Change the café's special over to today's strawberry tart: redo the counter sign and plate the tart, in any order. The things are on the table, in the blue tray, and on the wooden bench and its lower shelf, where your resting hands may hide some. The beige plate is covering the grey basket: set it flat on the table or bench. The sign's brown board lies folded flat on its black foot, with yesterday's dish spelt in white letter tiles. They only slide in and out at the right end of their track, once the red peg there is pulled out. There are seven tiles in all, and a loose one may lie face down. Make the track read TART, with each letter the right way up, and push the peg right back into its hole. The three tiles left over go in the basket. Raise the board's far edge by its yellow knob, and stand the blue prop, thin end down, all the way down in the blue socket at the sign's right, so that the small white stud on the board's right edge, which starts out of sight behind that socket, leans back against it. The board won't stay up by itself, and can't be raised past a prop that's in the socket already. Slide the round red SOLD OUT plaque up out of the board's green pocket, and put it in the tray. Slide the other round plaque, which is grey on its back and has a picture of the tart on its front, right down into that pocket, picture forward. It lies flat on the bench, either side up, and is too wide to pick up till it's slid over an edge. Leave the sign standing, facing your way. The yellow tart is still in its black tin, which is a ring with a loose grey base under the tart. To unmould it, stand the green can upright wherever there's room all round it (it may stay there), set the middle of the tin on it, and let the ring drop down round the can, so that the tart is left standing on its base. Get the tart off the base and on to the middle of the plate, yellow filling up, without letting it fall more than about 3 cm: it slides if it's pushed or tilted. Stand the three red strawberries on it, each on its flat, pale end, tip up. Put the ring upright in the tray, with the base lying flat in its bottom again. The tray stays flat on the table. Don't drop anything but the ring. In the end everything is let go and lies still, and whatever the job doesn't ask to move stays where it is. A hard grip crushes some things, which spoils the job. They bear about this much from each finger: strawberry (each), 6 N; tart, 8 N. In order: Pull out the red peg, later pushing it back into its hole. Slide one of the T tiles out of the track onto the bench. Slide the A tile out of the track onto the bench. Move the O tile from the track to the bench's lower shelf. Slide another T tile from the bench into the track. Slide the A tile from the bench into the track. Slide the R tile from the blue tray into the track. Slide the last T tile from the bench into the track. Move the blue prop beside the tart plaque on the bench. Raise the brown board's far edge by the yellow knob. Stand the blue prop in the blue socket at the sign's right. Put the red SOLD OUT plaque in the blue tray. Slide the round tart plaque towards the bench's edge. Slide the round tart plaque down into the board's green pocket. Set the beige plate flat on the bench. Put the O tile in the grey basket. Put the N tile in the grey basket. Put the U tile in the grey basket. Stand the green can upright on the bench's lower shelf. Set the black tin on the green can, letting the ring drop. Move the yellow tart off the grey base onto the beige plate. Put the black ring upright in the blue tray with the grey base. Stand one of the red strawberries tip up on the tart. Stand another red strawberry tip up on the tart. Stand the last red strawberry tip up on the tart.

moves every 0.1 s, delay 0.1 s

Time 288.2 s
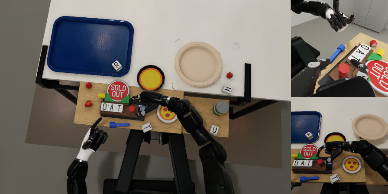C577 R484785302427545449442497582043e565768252 L448768280536419547514554583073e433787177

R498505502500497497500
R498506502500497497500
R497505502501497497500
R497506501501496497500
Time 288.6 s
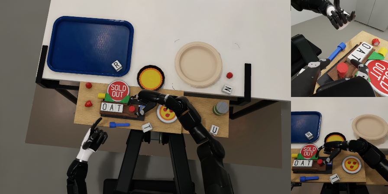C577 R483787302430548447439499579043e563765254 L448768280536419547514554583073e433787177

R498504501501497497500
R499501502
hold
hold
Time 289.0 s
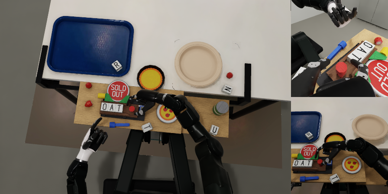C577 R482789302433550445437500577043e561764256 L448768280536419547514554583073e433787177

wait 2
R502506501
R503512501500501500500
R502513501
R500511501
